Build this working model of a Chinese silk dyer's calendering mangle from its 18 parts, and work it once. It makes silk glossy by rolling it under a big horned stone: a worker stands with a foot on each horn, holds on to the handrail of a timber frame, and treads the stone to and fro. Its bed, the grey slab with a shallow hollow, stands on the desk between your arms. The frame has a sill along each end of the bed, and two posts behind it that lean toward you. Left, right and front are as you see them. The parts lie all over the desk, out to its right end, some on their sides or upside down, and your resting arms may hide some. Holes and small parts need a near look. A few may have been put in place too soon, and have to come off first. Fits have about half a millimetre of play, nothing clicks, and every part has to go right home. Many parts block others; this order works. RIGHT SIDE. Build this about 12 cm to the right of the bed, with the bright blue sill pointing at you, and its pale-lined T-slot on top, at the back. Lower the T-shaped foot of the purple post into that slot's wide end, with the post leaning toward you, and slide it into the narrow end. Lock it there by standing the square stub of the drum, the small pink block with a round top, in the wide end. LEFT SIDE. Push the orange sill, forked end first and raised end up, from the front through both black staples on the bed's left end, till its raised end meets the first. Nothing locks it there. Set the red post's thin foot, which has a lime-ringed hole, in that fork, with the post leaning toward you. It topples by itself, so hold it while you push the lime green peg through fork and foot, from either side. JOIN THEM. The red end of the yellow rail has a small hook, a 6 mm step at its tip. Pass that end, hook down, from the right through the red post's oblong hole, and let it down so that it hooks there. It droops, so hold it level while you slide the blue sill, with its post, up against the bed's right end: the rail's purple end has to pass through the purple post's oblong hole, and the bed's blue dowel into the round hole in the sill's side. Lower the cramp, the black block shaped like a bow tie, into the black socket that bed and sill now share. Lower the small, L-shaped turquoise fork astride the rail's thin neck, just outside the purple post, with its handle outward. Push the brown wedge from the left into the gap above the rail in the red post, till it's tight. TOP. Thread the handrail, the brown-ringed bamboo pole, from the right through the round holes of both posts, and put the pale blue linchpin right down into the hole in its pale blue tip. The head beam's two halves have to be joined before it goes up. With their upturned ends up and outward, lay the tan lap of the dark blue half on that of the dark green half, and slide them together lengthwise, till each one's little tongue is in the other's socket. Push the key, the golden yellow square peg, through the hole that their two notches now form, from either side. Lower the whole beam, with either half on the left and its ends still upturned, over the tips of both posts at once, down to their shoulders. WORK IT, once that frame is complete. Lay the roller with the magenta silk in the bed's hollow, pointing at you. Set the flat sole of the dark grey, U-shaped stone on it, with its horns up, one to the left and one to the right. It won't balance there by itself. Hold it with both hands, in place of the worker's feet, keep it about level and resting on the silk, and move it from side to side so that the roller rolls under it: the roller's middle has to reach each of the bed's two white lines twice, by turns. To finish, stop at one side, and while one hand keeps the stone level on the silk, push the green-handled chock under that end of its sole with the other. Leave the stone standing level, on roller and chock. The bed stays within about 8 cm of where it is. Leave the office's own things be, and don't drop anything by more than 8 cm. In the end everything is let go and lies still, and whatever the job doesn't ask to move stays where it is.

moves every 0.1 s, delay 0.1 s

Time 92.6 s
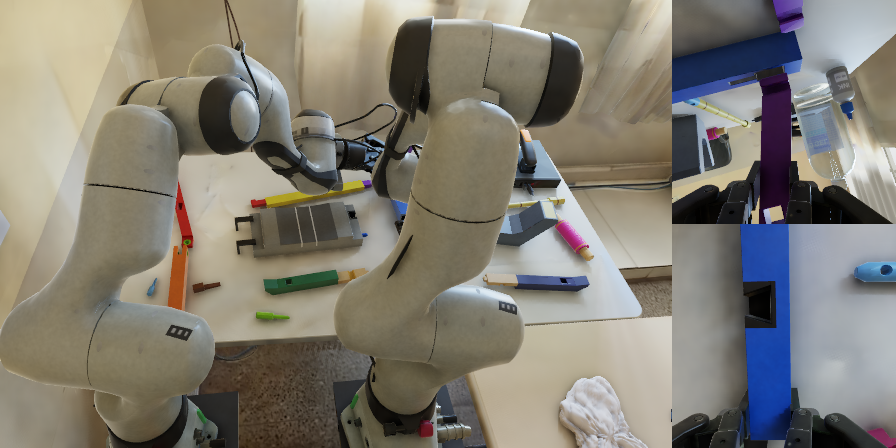C548 R568728441499600500598501521031e548569376 L559698491592529527479475595026e456604394

L500508498500505500490
L500509498499504500490
L500509498499504500490
L501509498499504500490
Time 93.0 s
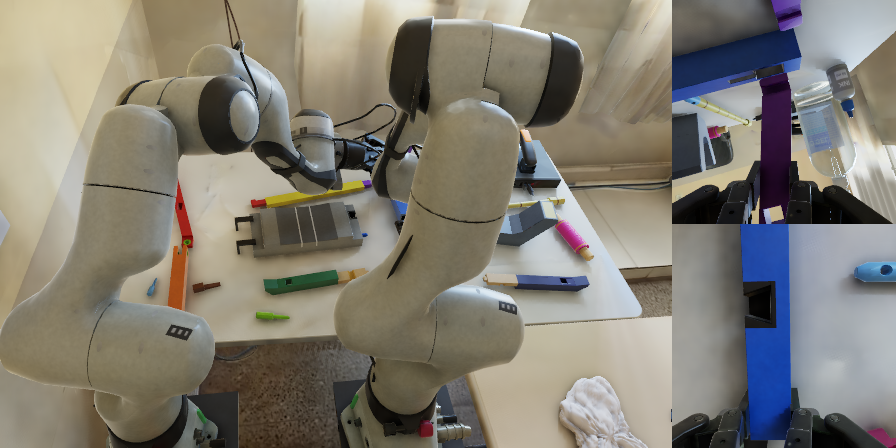C548 R568728441499600500598501521031e548569376 L559698490592528527480475595026e455604394

L501509498499504500490
L501509498499504500490
L501508500
L501506501
L502503502
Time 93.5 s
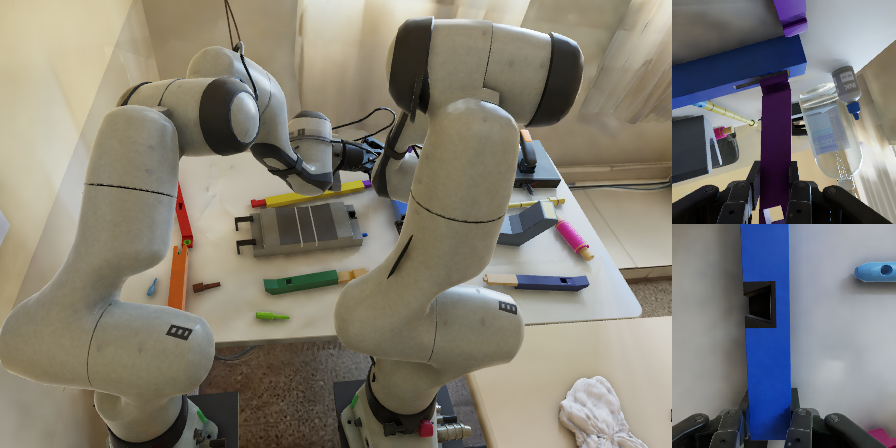C548 R568728441499600500598501521031e548569376 L558700490593529524483475595026e455605395

L502500501
hold
hold
L502501499
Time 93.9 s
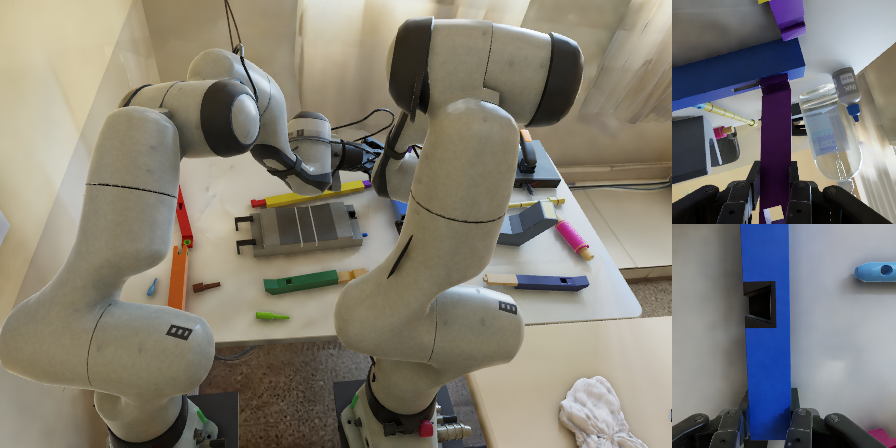C548 R568728441499600500598501521031e548569376 L558700490593528523483476596026e455606395

L502502499
L502504499
L502506499
L501509499500499501490
L501512499500498501490
L501515499500497501490
L500517499500496501490
L500517500500496501490
L500517499500496501490
L500517499501496501490
L500517499501496501490
L500517499501497501490
